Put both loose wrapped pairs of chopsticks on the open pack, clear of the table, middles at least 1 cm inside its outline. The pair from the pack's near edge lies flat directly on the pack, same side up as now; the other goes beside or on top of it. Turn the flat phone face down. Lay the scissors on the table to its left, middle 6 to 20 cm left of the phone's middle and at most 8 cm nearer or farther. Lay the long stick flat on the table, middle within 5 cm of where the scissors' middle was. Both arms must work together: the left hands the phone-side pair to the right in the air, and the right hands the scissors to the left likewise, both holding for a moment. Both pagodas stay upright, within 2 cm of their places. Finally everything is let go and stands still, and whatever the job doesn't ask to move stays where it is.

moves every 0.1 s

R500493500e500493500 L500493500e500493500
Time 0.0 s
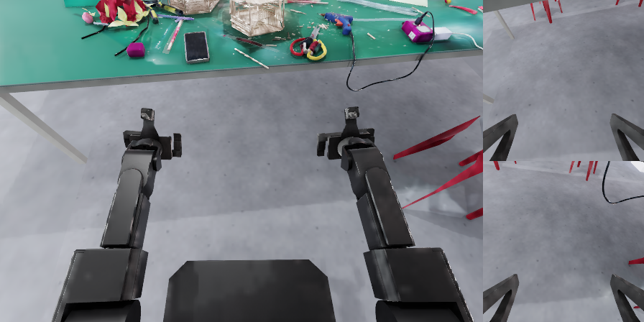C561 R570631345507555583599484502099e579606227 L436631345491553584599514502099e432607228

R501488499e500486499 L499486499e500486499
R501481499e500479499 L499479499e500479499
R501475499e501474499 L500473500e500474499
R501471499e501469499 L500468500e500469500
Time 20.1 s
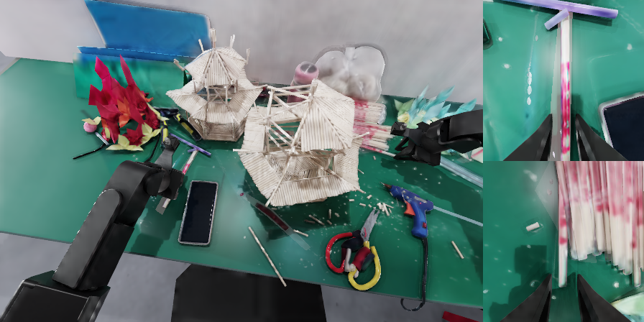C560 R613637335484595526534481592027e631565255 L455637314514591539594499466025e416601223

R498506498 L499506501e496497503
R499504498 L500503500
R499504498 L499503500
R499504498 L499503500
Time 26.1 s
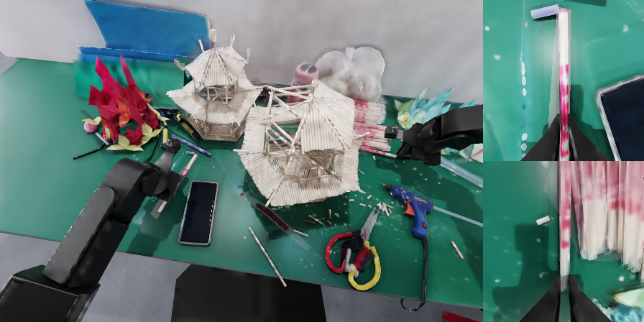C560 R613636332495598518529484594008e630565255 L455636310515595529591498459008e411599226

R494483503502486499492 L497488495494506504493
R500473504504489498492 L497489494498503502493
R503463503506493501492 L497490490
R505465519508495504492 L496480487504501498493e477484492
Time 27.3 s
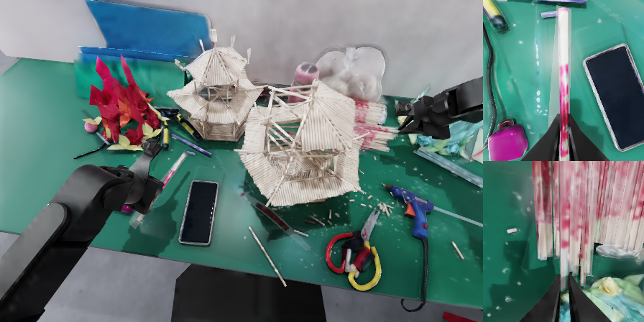C560 R612623345485595527514475596008e631556265 L450622301518592536590500456008e397588220

R501494503 L502497501
R501494503 L502498501
R502496501 L500498502
R501497501 L500498501
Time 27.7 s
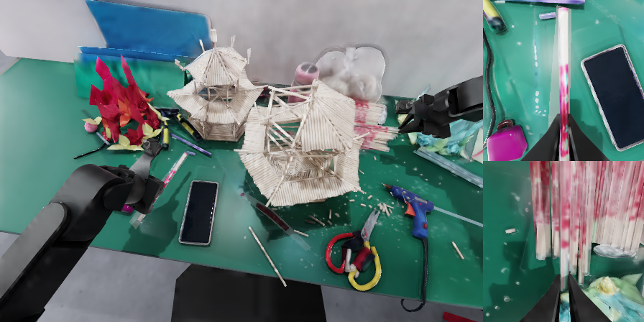C560 R612623346484595528514474596008e631555265 L451621301518592536589499455008e397588220

R501498501
R501498501
hold
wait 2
R501511499
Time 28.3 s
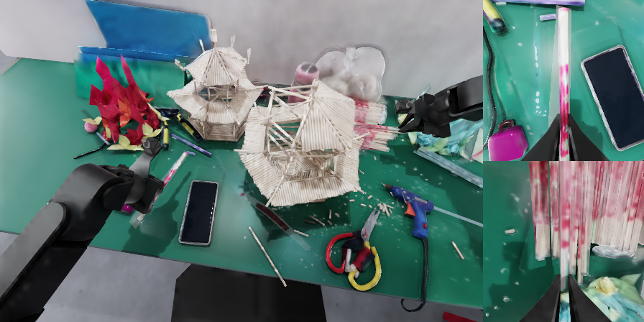C560 R612622347483594529514473595008e631555265 L451621301518592536589500455008e396588220

R502522498500499501492
R503531494
R502533493498499499492 Le492493505
R498530495 Le490491507
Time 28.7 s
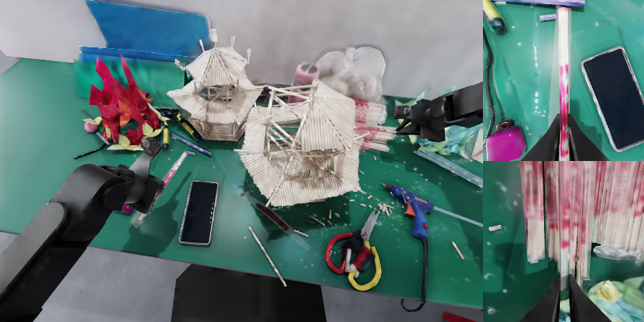C560 R614628348483593532513470595008e631556266 L451621301519592536590499456008e395587221

R495530493496499500492
R496523493496500499492
R497514494
R497508495
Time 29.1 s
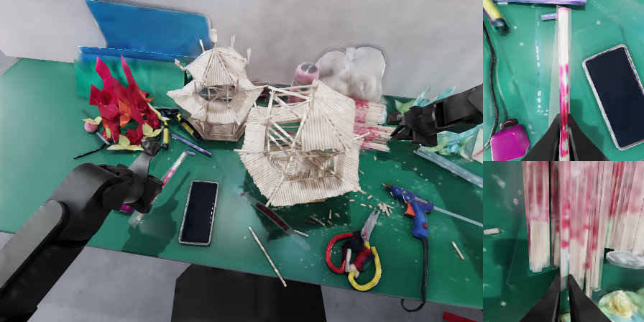C560 R613633348483594530512472595008e629557267 L450621301518592536589500455008e394586222

R497508495
R497508495
R497508495
R496507496499500501514
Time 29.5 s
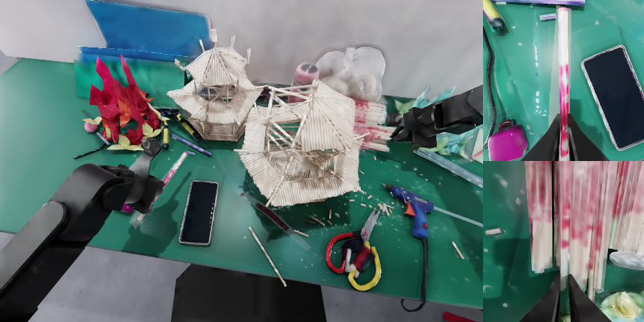C560 R613634347483594529512473595009e629557267 L451621301518592536589500455008e394586222

R497505497500500501512
R499502499500500500510
hold
hold
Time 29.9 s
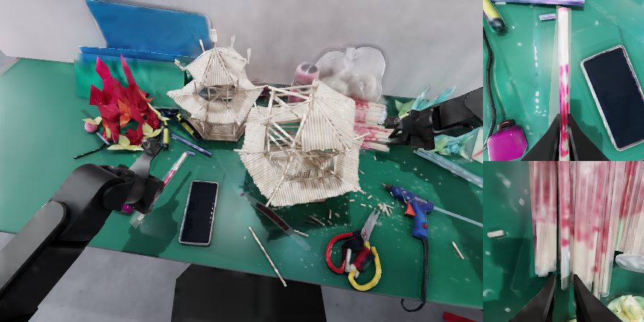C560 R613636346483594529512473595019e629558267 L451621301519592536589499455008e394586222

hold
R499490501
R499480501
R498457498501500504500 L503496498501502495493
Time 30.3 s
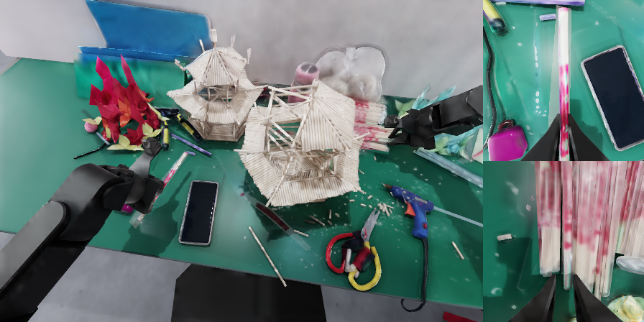C560 R610632344482595526513476596019e630557265 L452621301521591536589497454008e393585222

R502441493501500505500 L507492496502503491493e487487497
R509433484503501509500 L508485492504505487493e484482490
R504434474502502515500 L512482486504509483493
R502444462499502516500 L512481485504508482493
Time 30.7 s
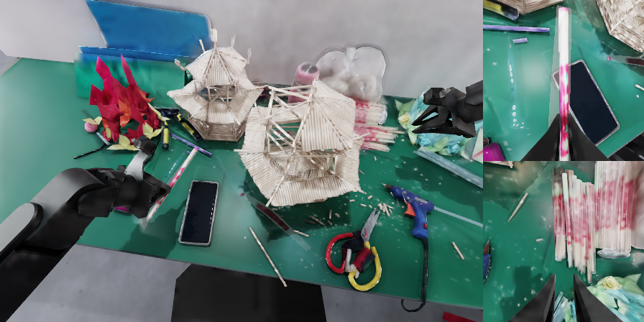C560 R609607336463589526519480596019e638549255 L459613298546580538580480444008e388580219

R498450457498503517500e525459459 L510481488504507482493
R490459451498502516515e524450457 L511480489504507481493
R487469442496500512515 L510483488504507481493
R471481437495499513508 L509485489504507482493
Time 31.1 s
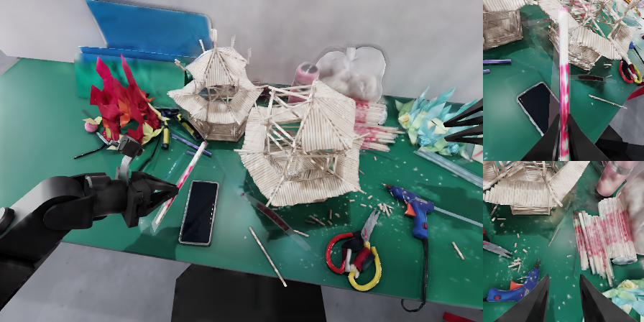C560 R606591320444578527529488595032e646534240 L467603293571560536564464432008e385576214

R464485438496498513500 L507489490502506482493
R460483435496497514500 L507489491502506482493
R462483437496498514500 L508489491502506482493
R455488437494497515500 L509488492502506481493
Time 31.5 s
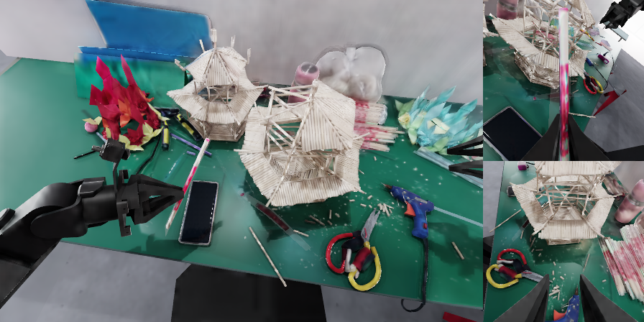C560 R592584300427563528533496594033e647507231 L473593288590533528541454421008e385575212

R449495436493497516500 L511489492502506481493
R440496444494499519500 L513489493502506480493
R438497448493499518500 L515487492502507480493
R434496459494499520500 L515486494503507480493
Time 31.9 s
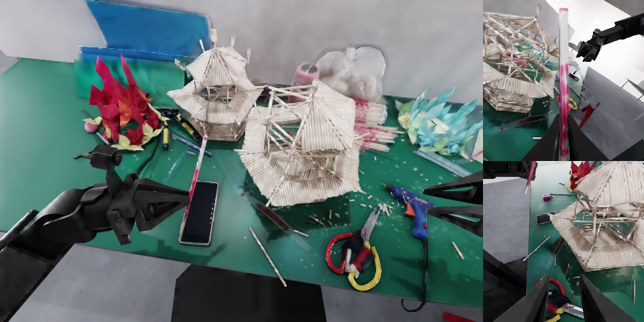C560 R569582278414544525532510594033e646502235 L480583282599500515513451414008e390580214

R430497465494500521500 L516486494503508479493
R427499472495501522500 L517487494502508480493
R428499474495500521500 L516487495502507480493
R429499482496500521500 L513490496502505484493
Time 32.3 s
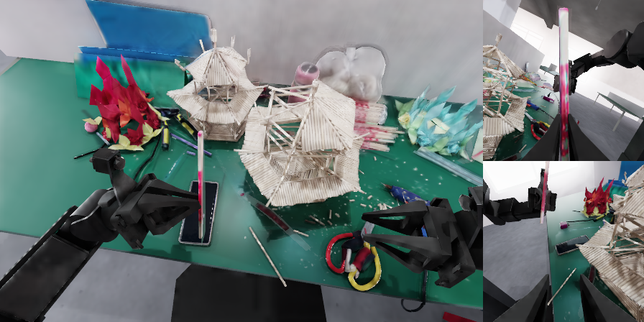C560 R542583270405521525530524592033e646530234 L486575277595470501488457411008e396588218

R429499486497500521500 L511495499500504489493
R431499494497501520500e466604488 L505500501499502494493
R431500498497502520500e454599489 L503504503
R437503506498503518500 L501505503
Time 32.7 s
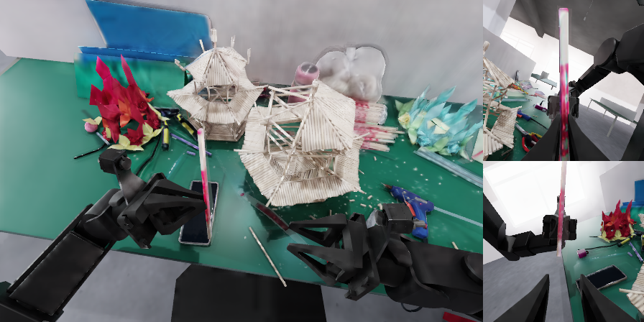C560 R514583267404494526523536591033e633570230 L488573277593463498481459411008e400591220

R442508509497502515500 L501505503
R458507510499501510500 L501505503
R472505508499501507500 L501505503
R489505504 L500503502
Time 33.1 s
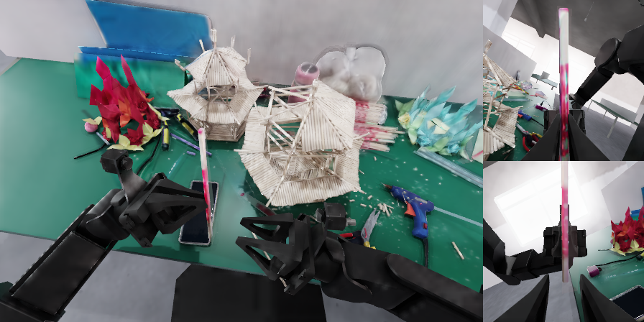C560 R499584269406481529519542589033e617588231 L488574277593463498482458411008e400591220

R497504502
hold
hold
hold
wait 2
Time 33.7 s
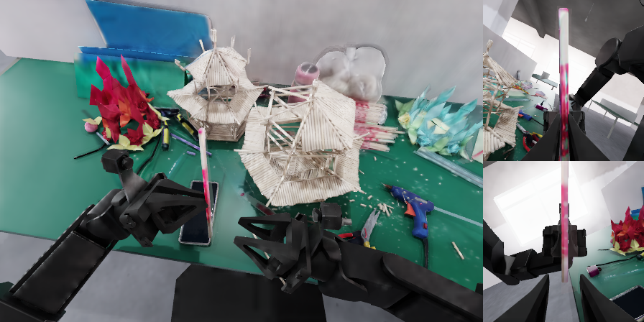C560 R498584269406481529519542589033e616589231 L488574277593463499482458411008e400591220

hold
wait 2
R491499503
R483498506501499499500
R475495508
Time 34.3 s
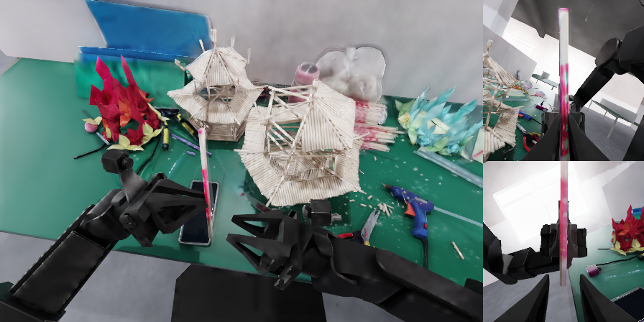C560 R494585271406482528519541590033e613591233 L488574277593463499482458411008e400591220

R473493509
R477495506
R481495505
R489498503
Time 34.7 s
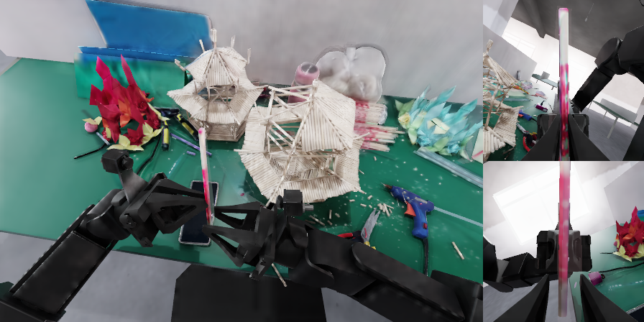C560 R486583273406482527518540590033e605597236 L488574277593463499482458411008e400591220

R495499502
R499500500
hold
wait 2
R500499500500500500467
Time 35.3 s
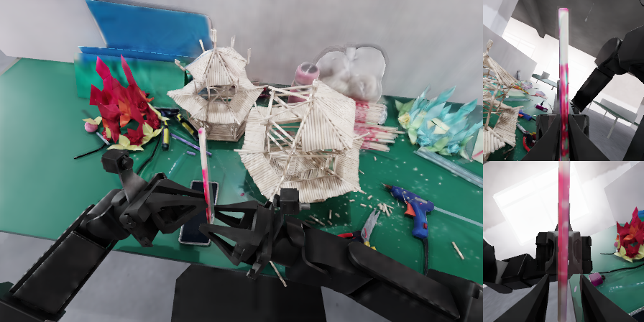C560 R485583274406482527518540590025e604597237 L488574277593463499482458411008e400591220

R500499500500500500467
R500499500500500500482
R500499501500500500492
R500499501500500500492
R500499501500500500492
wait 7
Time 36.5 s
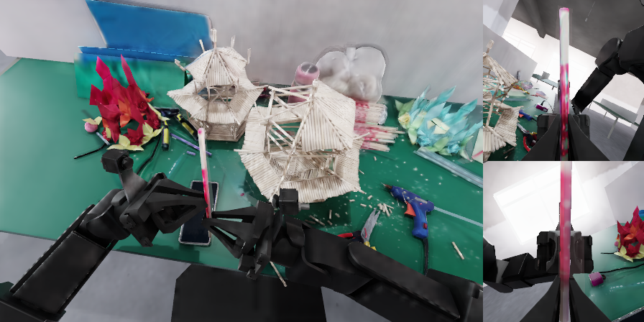C560 R485583273405482527518540590008e604597237 L488574278593463499482458411008e400591220

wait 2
L500500499500500500528
L500500499500500500528
L500500500500500500521
hold
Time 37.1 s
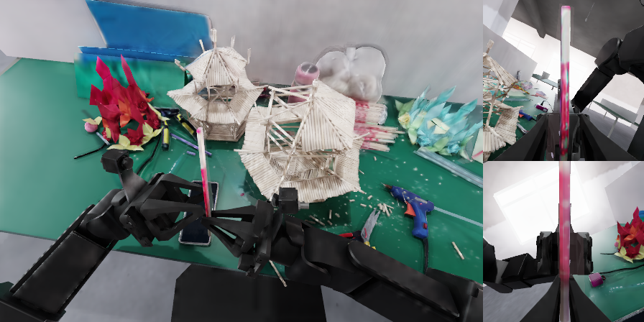C560 R485583274405482527518540590008e604597237 L488574278593463499482458411034e400591220

hold
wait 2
L490504500
L480508501
R510501497500500499492 L467515507494498502500
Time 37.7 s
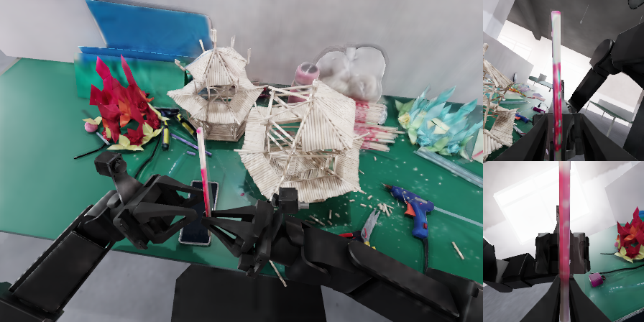C560 R485583274405482527518540590008e606596237 L484574277591460497479459411034e398589220

R520501496501500497492 L456519512489496503500
R542502490501499493492 L459518513481494504500
R558500487501499492492 L466514515474492504500
R568499485501499490492 L472510508474494504500
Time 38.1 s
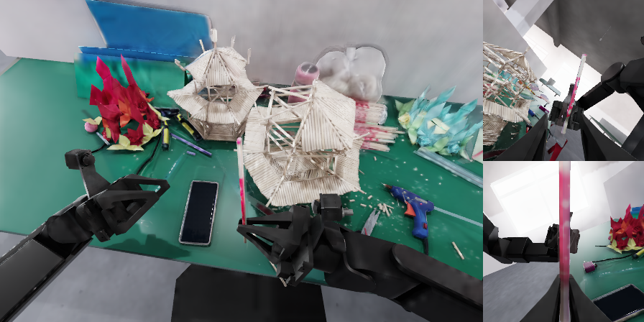C560 R502584270404490525520537591008e621583234 L468579284591463519489435425034e387577218

R569498485501499490492 L475507506476495503500
R570497488501499489492 L483501502483497501500
R570499492501499488492e546412490 L490501499488499501500
R570498499502499488492e535409497 L496499498494500500500
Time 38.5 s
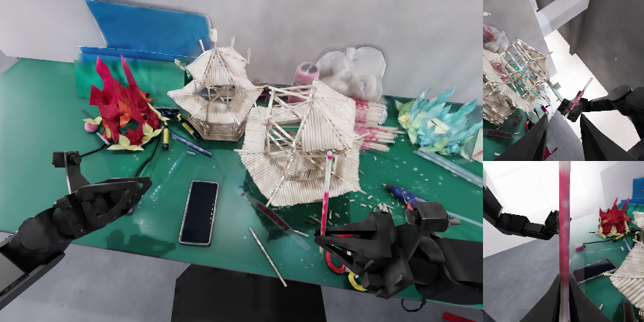C560 R527583267403500524523532592008e641555230 L461580287590470532494420441034e379567217

R569499505501500488492 L500499496
R571502513501500487492 L501499496
R572504518500500486492 L501499497
R570505526501501486492 L501499497
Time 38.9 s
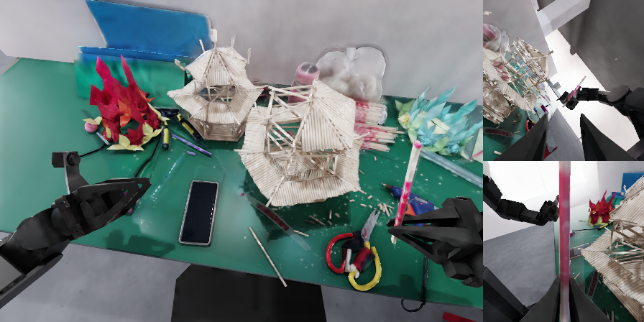C560 R556580271403514521524526593008e648518234 L461580287590470532494419442034e379566217

R569505531501501486492 L501499497
R566507541503501483492 L500500497
R564507550505500480492
R558506559507500478492
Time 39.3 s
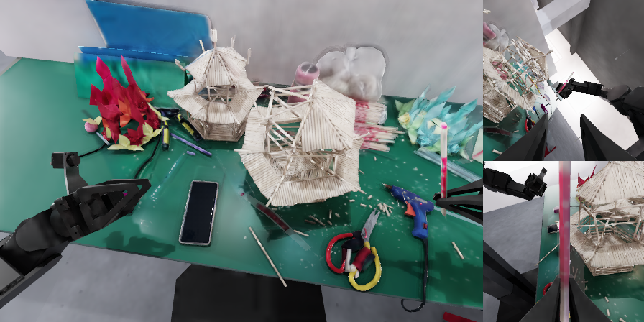C560 R577583281407533517525522594008e647507235 L461580286590470532494419442034e379566217

R553507566508501476492
R543506570508502480492
R539505573509502482492
R538504574509502483492
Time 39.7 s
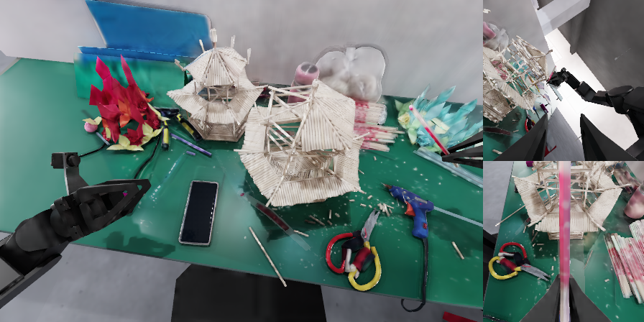C560 R596589308426565518525502597008e647531235 L461580286590471532494419442034e379566217

R539505571507502482492
R535517567505501479492
R527523566505501479492
R510533560504500480492
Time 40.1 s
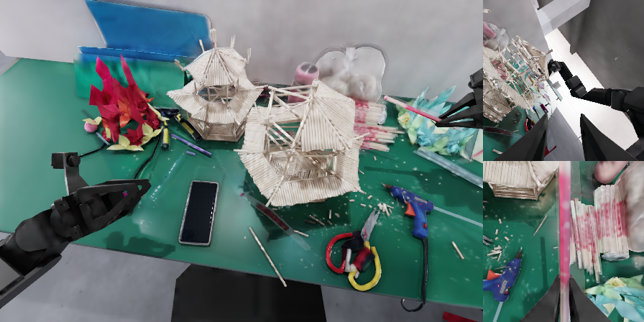C560 R610599334454586523521486597008e640545254 L461580286590471532494419442034e379566217

R498538556505499480492e476518549
R487540548505498482492e478510542
R485544536502497481492
R487538522500498487492
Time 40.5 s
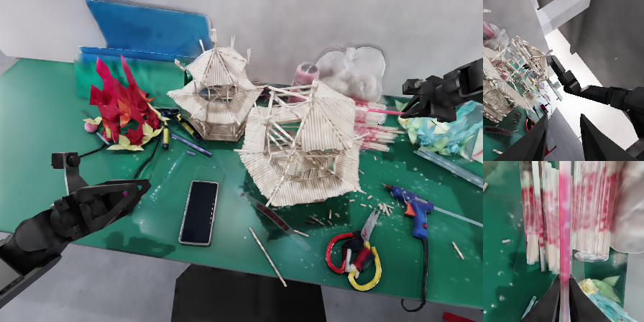C560 R607615352478593529514474596008e631551269 L461580286590471532494419442034e379566216

R486527514499498493492
R499510509501500495492
R504500504
R504499501
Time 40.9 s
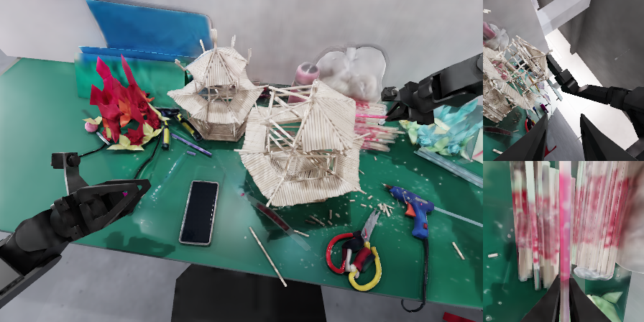C560 R604620355482594529511473596008e627554273 L461580286590471532494419442034e379566217

R504499501
R504499500
R503499500
R503498500
R502499500
R502499501
hold
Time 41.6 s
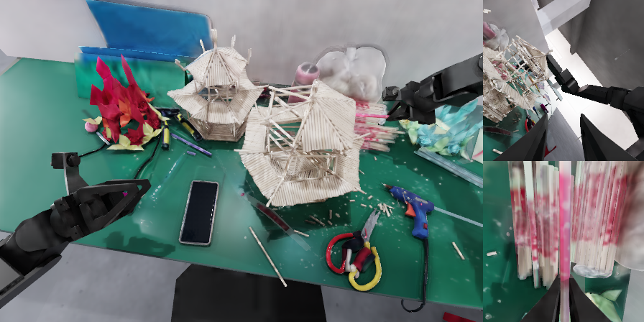C560 R605620355482594529512473595008e627554273 L461580286590471532494419442034e379566217

hold
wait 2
R501512499
R502524498499499499492
R500532494
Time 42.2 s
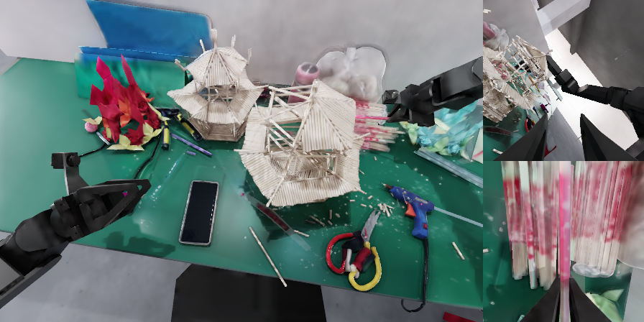C560 R607624356483594530512471595008e627554274 L461580286590471532494419442034e379566217

R497534495
R492531496
R493530493497500500492
R495520493
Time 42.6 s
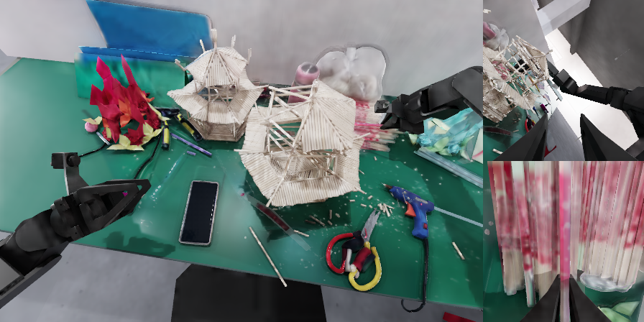C560 R607632356484594530512471595008e625556276 L461580286590471532494419442034e379566217

R495512494
R494508495
R495507496
R494507496
R494507496
R495507496499499501514
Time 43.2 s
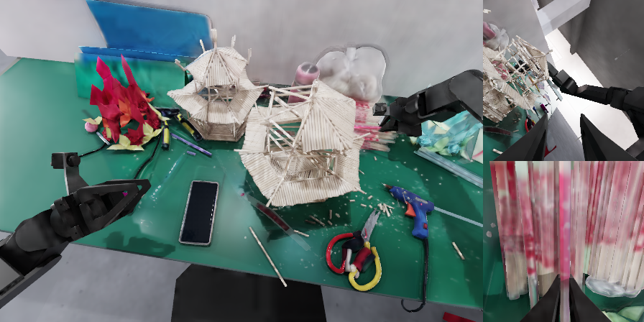C560 R606633355484594529512472595008e624556276 L461580286590471532494419442034e379566217

R496504498499499501512
R500501499499500500510
hold
hold
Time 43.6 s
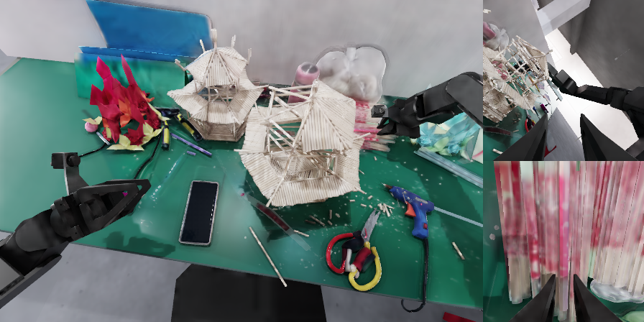C560 R606634354483594528512473596019e624557275 L461580286590471532494419442034e379566217

hold
R499488501499504502500
R499478501497508504500
R503460497497516510500
R509450489495521511500
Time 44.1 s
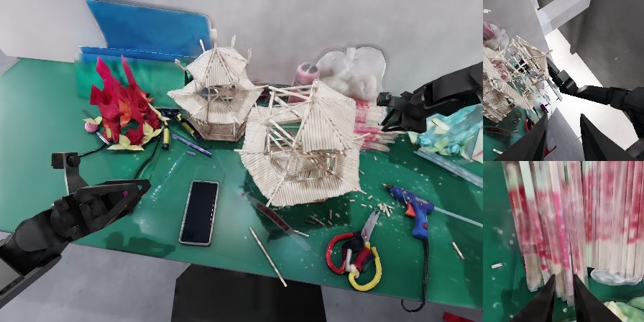C560 R605627352481595523525482595019e625558274 L461580286590471532494419442034e379566217

R521453477494522511500
R529459466494523511500
R528472469495518506500
R520478475497511502500
